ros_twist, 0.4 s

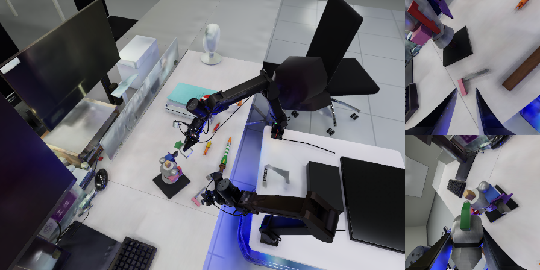R 416 92 202, 29 78 -55, 34 -62 -71, 44. L 293 215 67, 72 -23 -65, -62 -64 -46, 32. Camera 201 627 1023, 16 -60 -79, -97 -26 0

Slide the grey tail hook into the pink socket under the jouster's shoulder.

right_twist: {linear: {x: 0.067, y: 0.081, z: 0.036}, angular: {x: -0.15, y: -1.13, z: 0.27}}
right_gripper: {position: 0.000}
left_twist: {linear: {x: 0.006, y: 0.074, z: -0.028}, angular: {x: -0.68, y: 0.43, z: 0.43}}
left_gripper: {position: 0.031}
